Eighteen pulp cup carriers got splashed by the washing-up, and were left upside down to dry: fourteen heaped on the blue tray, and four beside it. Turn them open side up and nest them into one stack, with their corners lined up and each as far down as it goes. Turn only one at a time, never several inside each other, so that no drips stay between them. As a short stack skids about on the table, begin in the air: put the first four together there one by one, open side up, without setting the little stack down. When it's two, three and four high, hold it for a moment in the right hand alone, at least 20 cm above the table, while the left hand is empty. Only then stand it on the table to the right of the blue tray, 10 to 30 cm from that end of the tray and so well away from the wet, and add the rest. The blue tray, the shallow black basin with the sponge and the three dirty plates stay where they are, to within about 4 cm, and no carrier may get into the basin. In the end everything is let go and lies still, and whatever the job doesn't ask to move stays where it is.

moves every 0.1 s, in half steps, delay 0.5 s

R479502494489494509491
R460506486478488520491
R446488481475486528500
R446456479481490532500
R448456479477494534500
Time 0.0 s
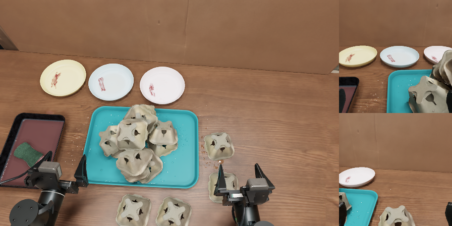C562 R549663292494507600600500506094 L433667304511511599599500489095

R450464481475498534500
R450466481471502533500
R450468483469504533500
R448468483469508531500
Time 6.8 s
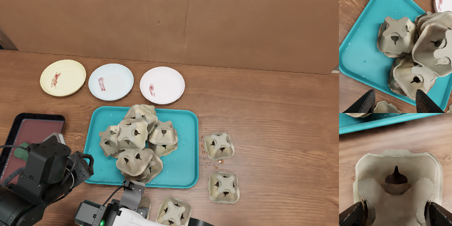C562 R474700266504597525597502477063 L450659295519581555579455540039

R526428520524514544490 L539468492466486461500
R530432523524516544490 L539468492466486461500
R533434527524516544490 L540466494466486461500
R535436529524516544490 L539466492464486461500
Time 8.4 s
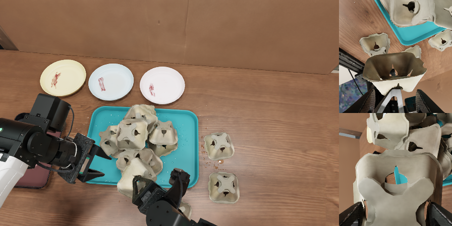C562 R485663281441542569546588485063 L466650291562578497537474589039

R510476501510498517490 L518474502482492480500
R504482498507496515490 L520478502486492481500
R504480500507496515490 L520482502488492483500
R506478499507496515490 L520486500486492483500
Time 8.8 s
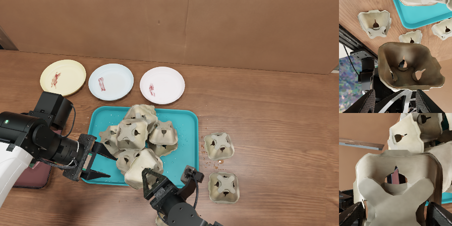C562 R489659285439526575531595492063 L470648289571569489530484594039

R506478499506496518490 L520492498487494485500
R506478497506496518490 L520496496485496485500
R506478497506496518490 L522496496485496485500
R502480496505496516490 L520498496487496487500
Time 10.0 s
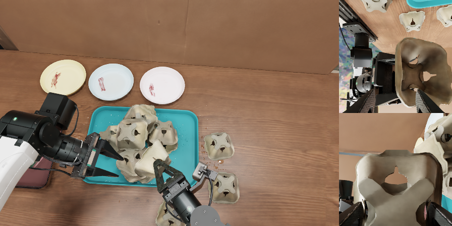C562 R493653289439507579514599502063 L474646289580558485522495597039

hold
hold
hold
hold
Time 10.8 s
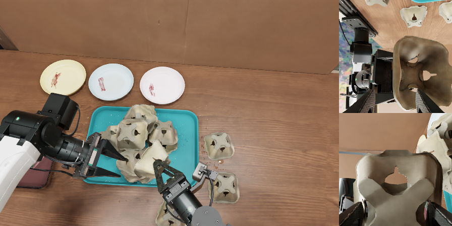C562 R492652288438505578511599502063 L475645289582555483522497598039

L535530485490492499500
L526516481486490501500
L525510490492490501500
L525510488494492501500
L517510488492492503500
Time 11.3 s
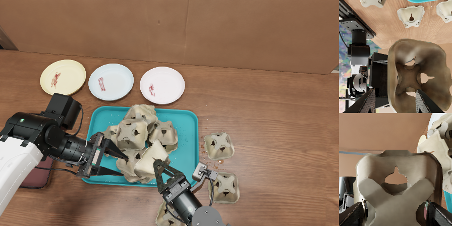C562 R493652288438505578510599502063 L480649290583554485523492597039

L507504493494494505500
L500500498498494504500
L496496500
L496496500
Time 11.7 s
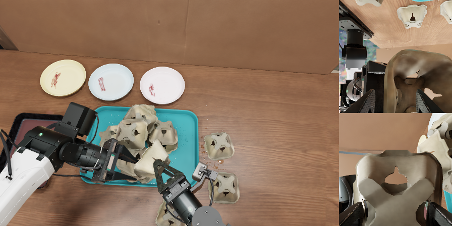C562 R493652288438505578510599502063 L485653288584552484520497598039

L496494500504498502462
L496494500504498502462
L496496500504498502487
L496496500502498502493
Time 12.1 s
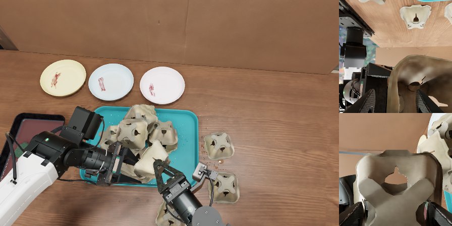C562 R493652288438505578510599502063 L487654288584552484518501598039

L498498500502500500493
R500504500 L498500502502500500493
R502504500
R502504500
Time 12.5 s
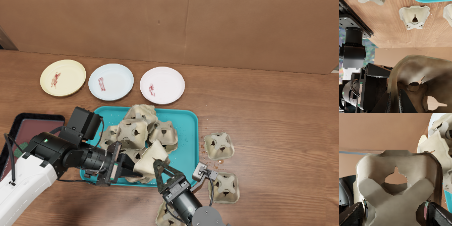C562 R492651288437504578510599502062 L486654288584553485518500598008

R517504488495500494524
R534502475493498493524
R533506471486494483519 L486502505510506501493
R523498472484490481500 L475506510518514500493
R506484483491490489500 L471510511532522499493
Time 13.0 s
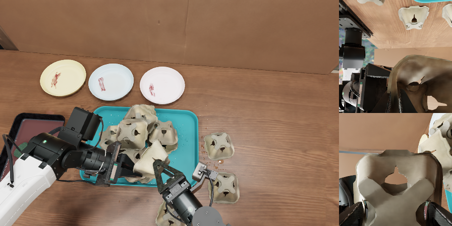C562 R492651288437504578510599503062 L486654287583553486518499598008

R493454493504492504500 L475510514544530498493
R492450497509494509500 L479510510550534497493
R494456499507496507500 L477514510550534499493
R494458499507496507500 L477516508550536499493
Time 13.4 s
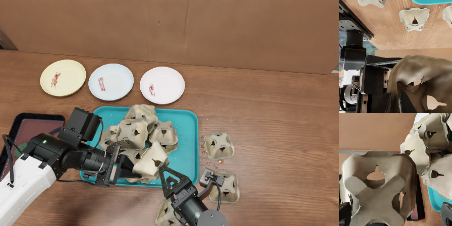C562 R499659283439523576524596490085 L484655287582555485519499598008

R494458501507498507500 L474518506550536501493
R499480492496494496500 L474522506550536501493
R504510484482492482500 L472524505548536502493
R506524479475488472500 L472528499546536502493
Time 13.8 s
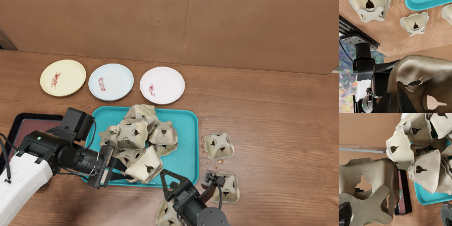C562 R499659282438526574527596489085 L480657286581557485532479592008

R504524478477486472500 L472530497547536504493
R500526480477486470500 L471528495547536504493
R498536478473486468500 L469524495547536504493
R498536480473486468500 L469524495546536502493
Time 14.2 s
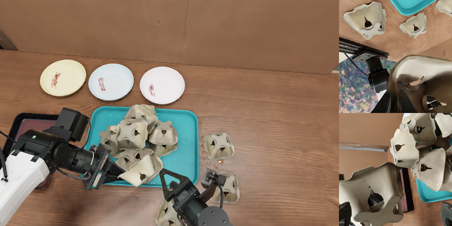C562 R500658281437532571532594485085 L476658286578561487546458578008

R500534480473486468500 L469524495548536502493
R500536480473486468500 L471524493549536504493
R500536482473488468500 L471522493549536504493
R500538482473488468500 L471522493547536504493
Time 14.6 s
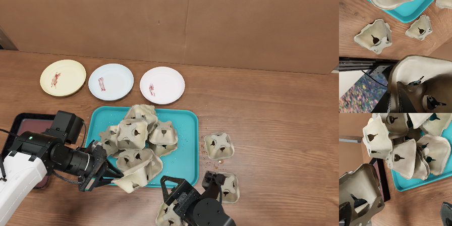C562 R502663276441554560550583474085 L472662285575565488558444559008

R500536482475486466500 L471524495547536504493
R502540480473486466500 L471524495547538504493
R500536480475486468500 L471524495547538504493
R498538478473486466500 L471524495547538504493
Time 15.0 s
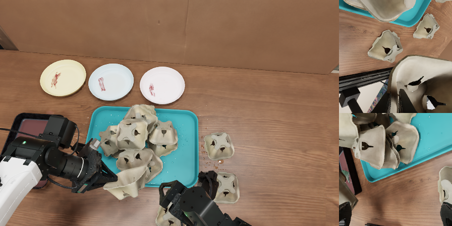C562 R503669272451575544567565464085 L467666283573568492566433534008

R498540476473484466500 L473524494546538502493
R500542478473486466500 L473524494548538502493
R502542478471486467500 L474522496548538502493
R500552482475486468500 L476522498551538503493
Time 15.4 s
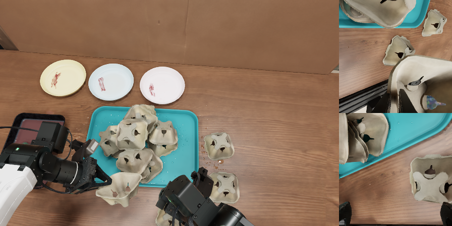C562 R505676269466590527580543458085 L462669282571570495571430508008

R497562486477488474500 L478522500551538503493
R499548488484490481500 L484516499536530503493
R497524492493494491500 L484516499536530501493
R496508496 L482520500540530500493
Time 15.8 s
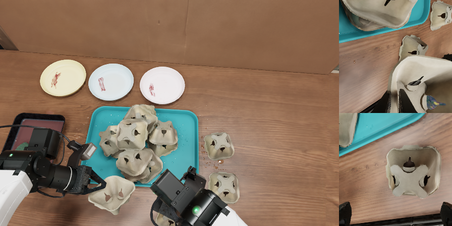C562 R506682266484598509589518459085 L458674280570572499570431482008

R496504498 L480524498544534502493
R496504498 L482524500548536502493
R496504498 L490524501540530500493
R496504498 L496522500528524499493
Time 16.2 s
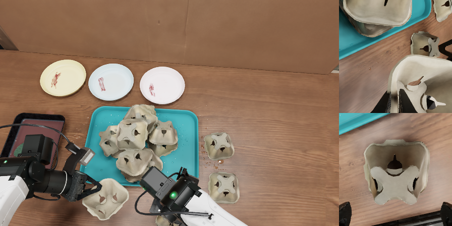C562 R506689265496600498592503462085 L454677280569572503567438459008

L500518500520518498493
L500516502516512497493
L502518502512510495493
L502518502508508495493
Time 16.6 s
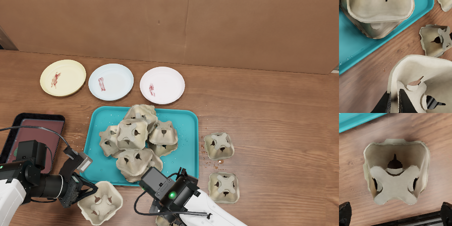C562 R506689265495600498593504463085 L450682279569572508561449439008

L504516500508508495493
L504510500505506493493
L504506500503504494493
L504502502501502494493
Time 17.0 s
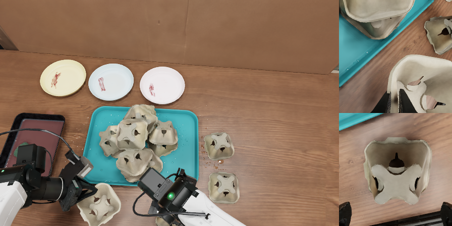C562 R505689264496600498593503463085 L449685279568572510556456430008

L504500502
L504500504499500494493
L504500504499500494493
L504500502
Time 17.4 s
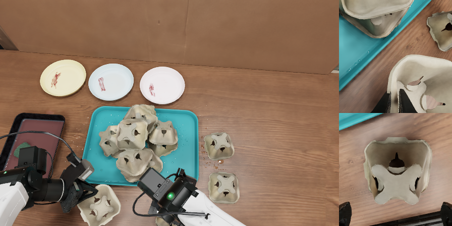C562 R505689264496600498593503463085 L449687279568572510554458427008

hold
hold
hold
hold
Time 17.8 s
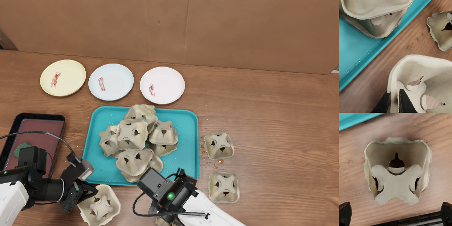C562 R505689264496600498593503463085 L449687279569571510554458427008

hold
R500528502502500502500 L506528499496502498493
R502556502504502504500 L512554501493502495493
R515568493 L513560493489502495493
